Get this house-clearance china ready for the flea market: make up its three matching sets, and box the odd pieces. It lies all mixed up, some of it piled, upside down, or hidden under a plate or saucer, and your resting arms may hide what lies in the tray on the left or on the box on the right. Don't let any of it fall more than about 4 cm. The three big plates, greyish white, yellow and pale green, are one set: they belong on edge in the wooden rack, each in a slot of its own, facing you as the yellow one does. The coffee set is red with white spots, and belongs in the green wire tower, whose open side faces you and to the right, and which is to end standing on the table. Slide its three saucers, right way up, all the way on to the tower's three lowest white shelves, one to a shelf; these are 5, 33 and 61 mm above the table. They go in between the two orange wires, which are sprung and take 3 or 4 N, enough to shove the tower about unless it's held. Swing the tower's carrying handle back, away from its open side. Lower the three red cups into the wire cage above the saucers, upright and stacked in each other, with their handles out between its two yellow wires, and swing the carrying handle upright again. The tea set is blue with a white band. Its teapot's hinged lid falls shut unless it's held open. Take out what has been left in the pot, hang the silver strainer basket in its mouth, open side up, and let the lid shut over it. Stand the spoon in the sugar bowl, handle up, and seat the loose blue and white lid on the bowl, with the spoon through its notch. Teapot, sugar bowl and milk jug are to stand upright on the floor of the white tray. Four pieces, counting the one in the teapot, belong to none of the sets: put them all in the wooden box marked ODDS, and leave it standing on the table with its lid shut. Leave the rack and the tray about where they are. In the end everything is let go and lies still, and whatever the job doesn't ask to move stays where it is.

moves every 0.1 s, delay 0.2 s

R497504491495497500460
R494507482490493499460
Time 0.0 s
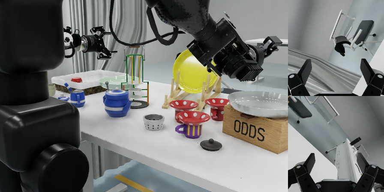C515 R595527466565511575553423465087e516488381 L469525582573500568474408528088e384487499

R492510465483488498460
R489510456479485498467
R489510447475483498478
R488510444473482498490
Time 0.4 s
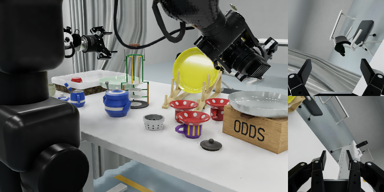C515 R591530459554523581556419485039e518485370 L469525582573500568474408528088e384487499

R488508443472481497500
R488508444473481497500
R489508444473481497500
R488508444473481497500
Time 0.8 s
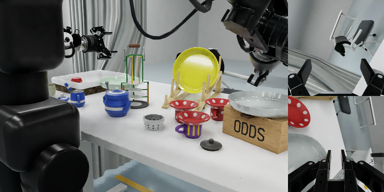C515 R584535439533552579552420531024e523471354 L469525582573500568474408528088e384487499

R488506446473481497500
R488506447473481497500
R490505453477483498500
R491505459480485498500
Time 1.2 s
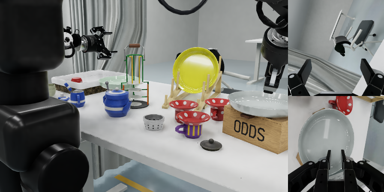C515 R577541416515579559535439572024e525459348 L469525582573500568474408528088e384487499

R494504470485490499500
R495502480490493499500
R498503492495496499500
R500506499
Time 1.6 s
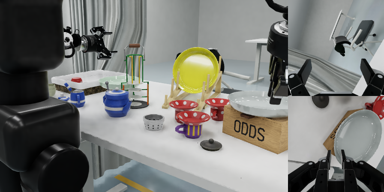C515 R574543401508592539518460590024e526453347 L469525582573500568474408528088e384487499

R500505502
R499503502
hold
hold
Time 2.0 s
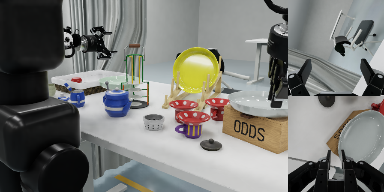C515 R573545400507593537516463591024e526454347 L469525582573500568474408528088e384487499

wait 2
R500508504
R501516508
R501519512
R501519512
R500511508501500501476
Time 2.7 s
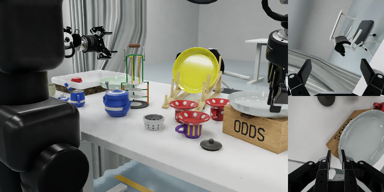C515 R574548401508593536516463592024e527456349 L469525582573500568474408528088e384487499

R498504504501500501476
R500500501500500500487
hold
hold
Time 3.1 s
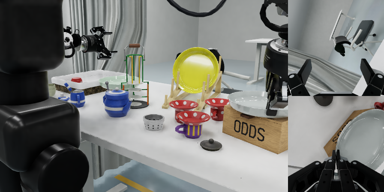C515 R574553405507593537516462591005e527460352 L469525582573500568474408528088e384487499

hold
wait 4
R499494499 L499499488496502498460
R499488498 L498498475493503496460
R500482502500498497496 L495498457488506494460
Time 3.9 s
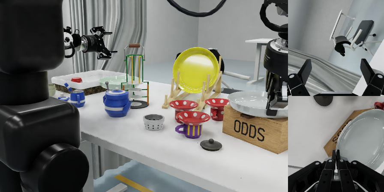C515 R574552405507593537516463591005e527460352 L469525582573500568473408529083e382487498

R502479507500496495496 L493499445484508493477
R498481520500490490496 L492499435482509492488e454500480
R498484530499485485496 L491498431481509492500e457500476
R494482542500479482496 L493500428479510491500
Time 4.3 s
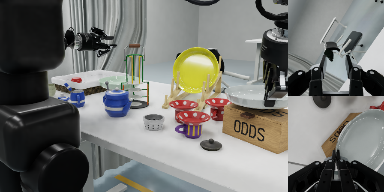C515 R573547406510593536510463592005e527456350 L469523563579504561468418548037e369487495

R494481546499477480496 L495500429478510490500
R492480548500477479496 L503499432477511489500
R490481550500477479496 L510500434476512489500
R489482550499476480496e507500515 L520500438475513488500
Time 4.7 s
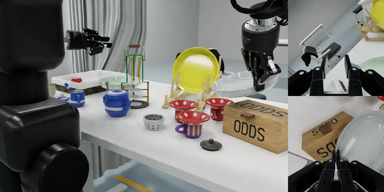C515 R572541421524589539473468591005e528454351 L468521534588508547466442574035e356486487

R489482550499476480496e508501518 L527500439473513487500
R491480551500476479496 L527499448476511488500
R490481551500476480496 L525498455480510489500
R489482550499477480496 L518499469485507492500
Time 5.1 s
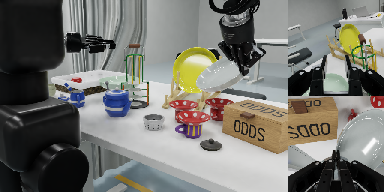C515 R568534440536581547437484576005e530455357 L476521509596506528474478594035e355489484

R489481550499477480496 L513500478489505495500
R488481549499476480496 L507500490495502497500
R489481549499476479496 L503500496
R490482548499477479496
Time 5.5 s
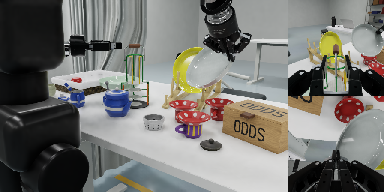C515 R565528456541572556416506554005e532457364 L482520498598501519481499598035e359493482

R490482549499477480496
R490482549499477480496
R491480549500477479496
R490481548499476479496
